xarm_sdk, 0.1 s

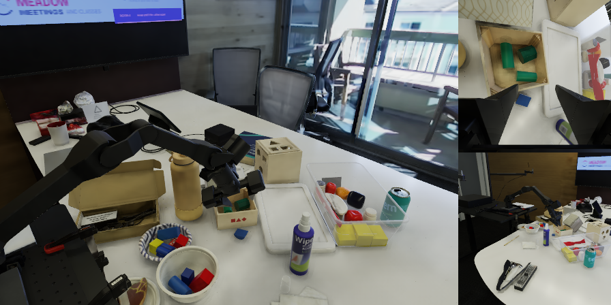R 618 -8 104, 51 3 -86, 68 -63 38, 65. Camera 126 -509 638, 59 66 -46, 74 -67 -1
arm.set_servo_cartesian([617.8, -7.6, 104.0, 155.9, -20.0, 55.7])
arm.set_gripper_position(641)

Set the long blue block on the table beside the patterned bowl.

arm.set_servo_cartesian([615.0, -11.8, 106.7, 155.8, -19.8, 55.8])
arm.set_gripper_position(658)
